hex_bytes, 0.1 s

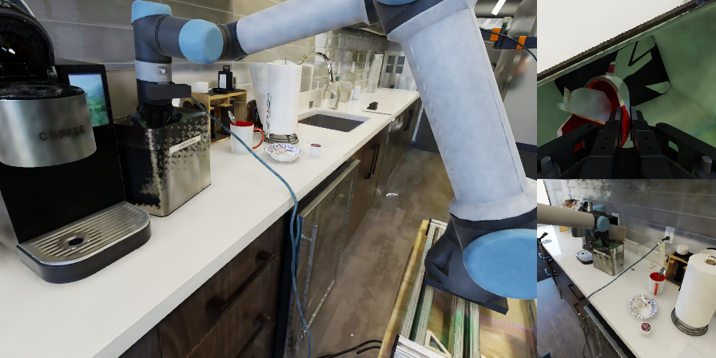R -260 235 693, -7 100 4, -70 -1 -72, 7. Camera 378, 3 41 91, 100 -6 0

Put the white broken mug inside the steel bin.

801802816800800800FF5
